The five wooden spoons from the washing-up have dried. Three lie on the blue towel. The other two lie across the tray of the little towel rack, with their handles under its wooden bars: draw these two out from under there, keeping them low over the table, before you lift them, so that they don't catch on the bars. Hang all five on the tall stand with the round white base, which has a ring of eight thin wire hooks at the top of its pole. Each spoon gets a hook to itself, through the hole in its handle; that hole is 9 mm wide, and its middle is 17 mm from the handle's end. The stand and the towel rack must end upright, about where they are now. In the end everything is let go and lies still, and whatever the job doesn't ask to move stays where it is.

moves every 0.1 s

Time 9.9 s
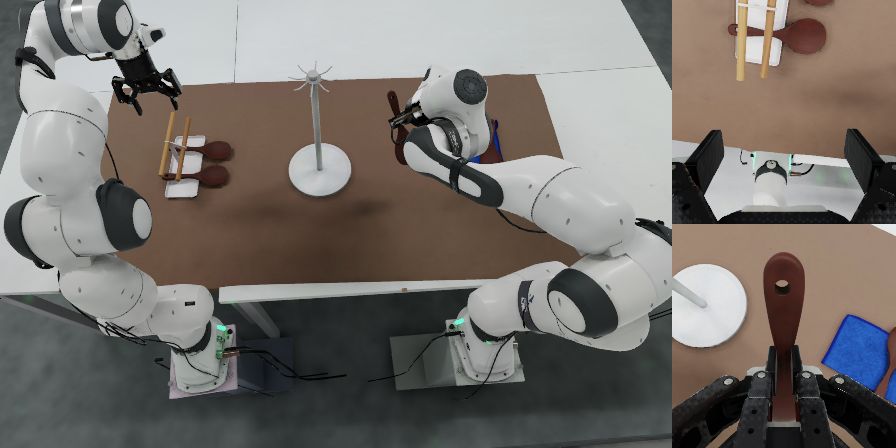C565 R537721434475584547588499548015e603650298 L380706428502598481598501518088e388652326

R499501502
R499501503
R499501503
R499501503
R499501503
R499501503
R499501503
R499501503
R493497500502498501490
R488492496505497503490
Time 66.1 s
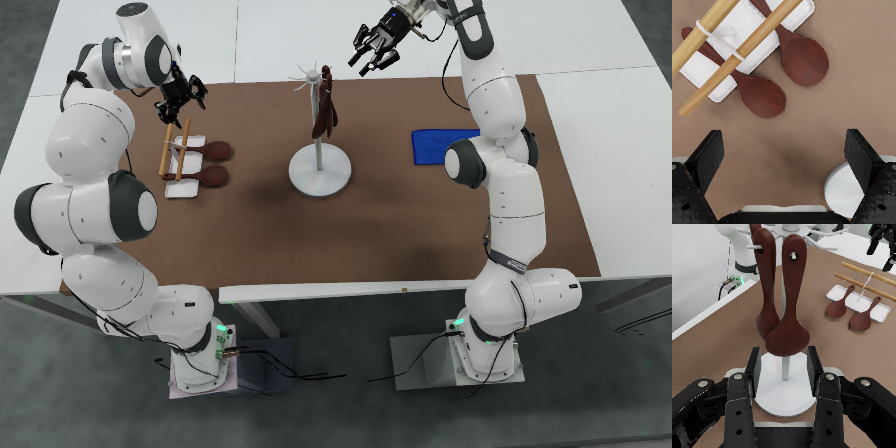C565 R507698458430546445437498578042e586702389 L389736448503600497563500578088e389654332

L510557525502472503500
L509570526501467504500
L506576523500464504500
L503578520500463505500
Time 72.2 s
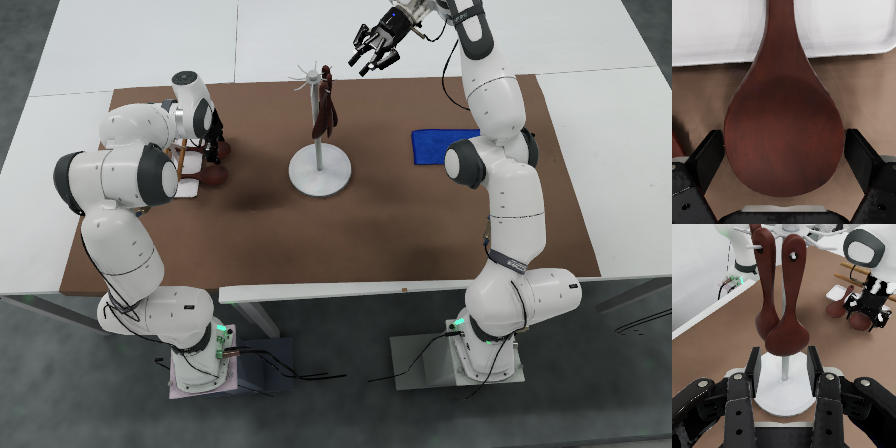C565 R507698458430546445437498578042e586702389 L393791458499600500505500600088e390665356

L500497499
L500497499
L500497499500500500460
L500498499500500500460
L500497499500500500460
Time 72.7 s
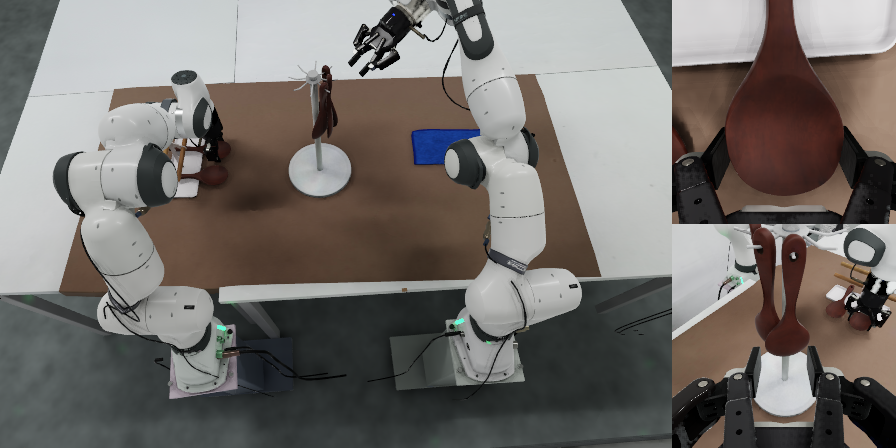C565 R507698458430546445437498578042e586702389 L393790458499600500505500600076e390665355

L500499499500500500460
L500497498499501500460
L500492499499501500460
L502488499
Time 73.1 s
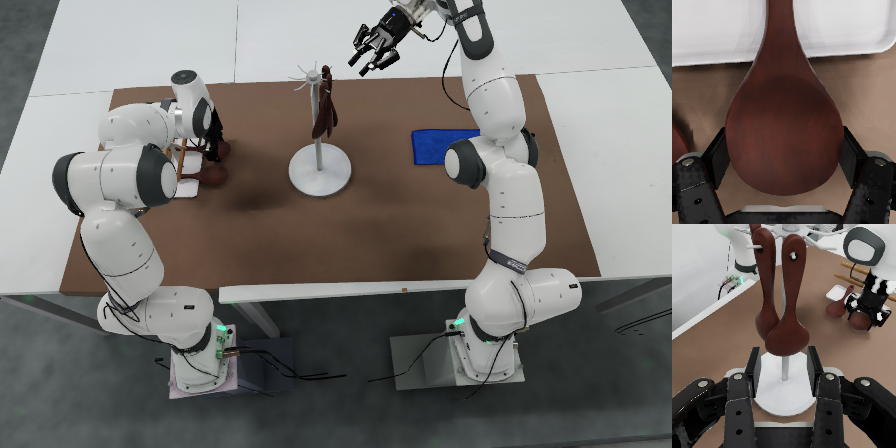C565 R507698458430546445437498578042e586702389 L393790458499600500505500600076e390665355

L505484499
L514486497
L522488496
L533492496
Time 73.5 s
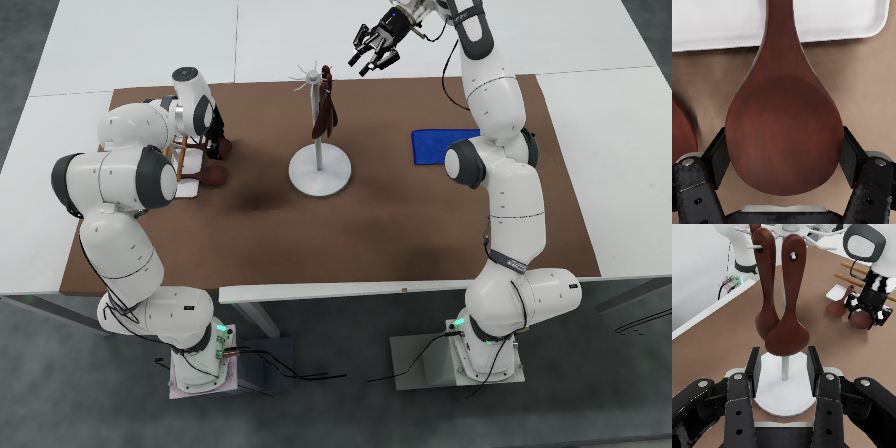C565 R507698458430546445437498578042e586702389 L396787458499600501506499600076e391664353

L541495495
L548497494
L551498494
L555498495
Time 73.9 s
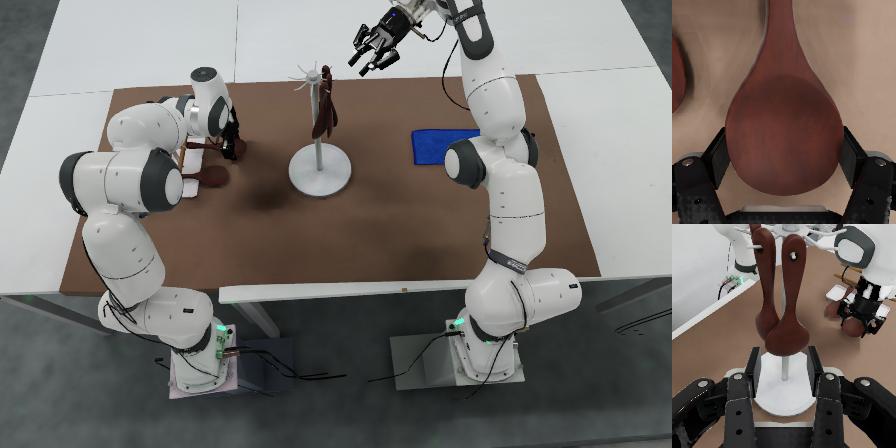C565 R507698458430546445437498578042e586702389 L410787457499600501506499600076e394664353

L557498495
L547479497499501501490
L536460500499503501490
L523447501499515501490
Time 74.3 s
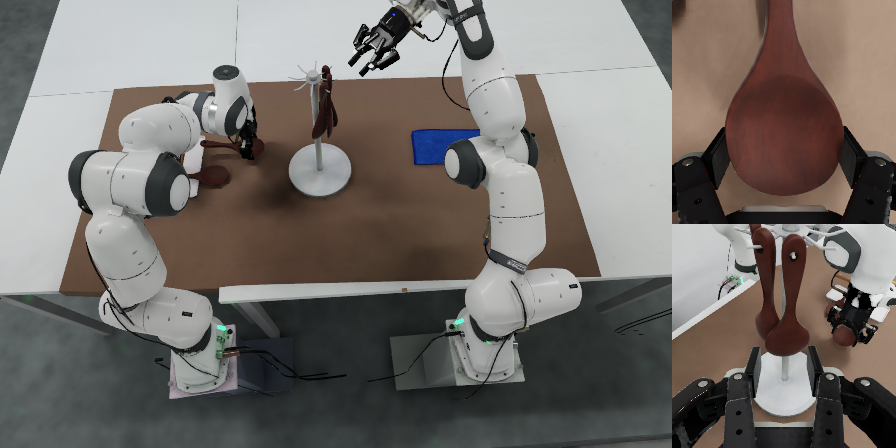C565 R507698458430546445437498578042e586702389 L424782456499600501509499600076e397663351

L515439501499526501490
L510443499499536502490
L509450498499541503490
L508457498500543503490
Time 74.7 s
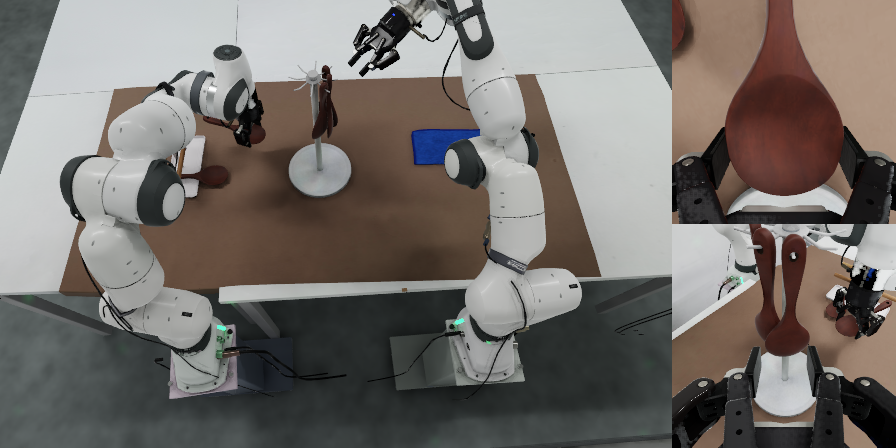C565 R507698458430546445437498578042e586702389 L427766455497600503541499591076e397660345

L508461498500544504490
L507463498501544504490
L506463498502544505490
L505463497504544505490
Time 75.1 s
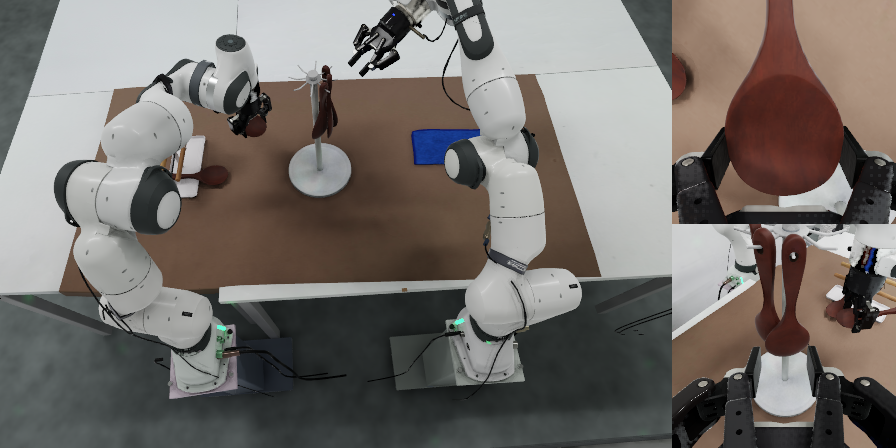C565 R507698458430546445437498578042e586702389 L429755456494600508576499565076e397657341

L504462496505543505490
L503463494507543504490
L502465493508543504490
L502467493511543503490
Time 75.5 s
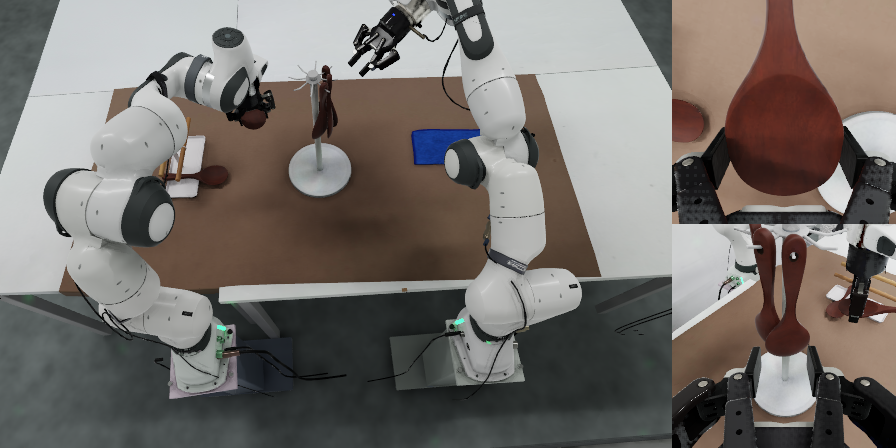C565 R507698458430546445437498578042e586702389 L431744456495598517596500527076e396655333

L502468492512543502490
L502470491513542500490
L503471489513542498490
L504472488513540495490
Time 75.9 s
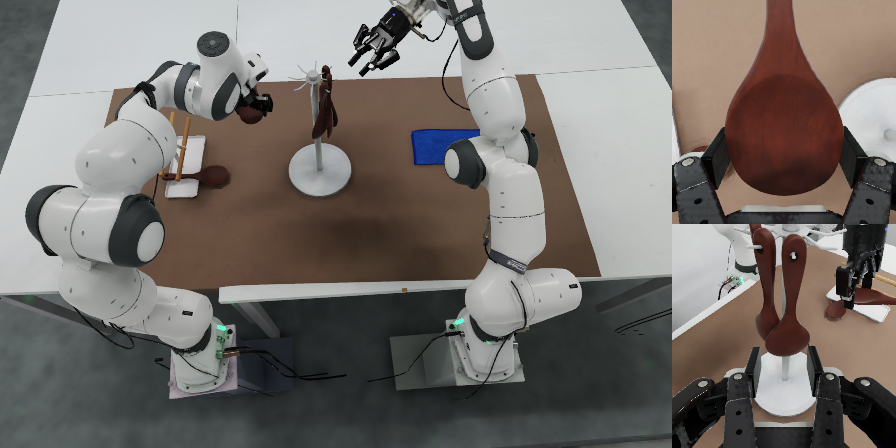C565 R507698458430546445437498578042e586702389 L432736455504595531599501484076e394652323

L503473488514539494490
L501476490513534494490
L502479491511530494490
L504483492509523494490
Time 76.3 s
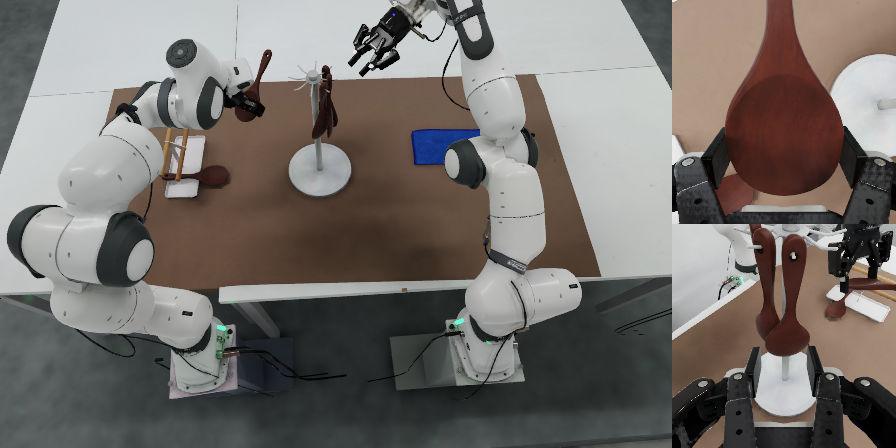C565 R507698458430546445437498578042e586702389 L431729453519591538588501452076e392650314

L507486493507519494490
L508489495505514494490
L509491497504510495490
L508493499503507496490
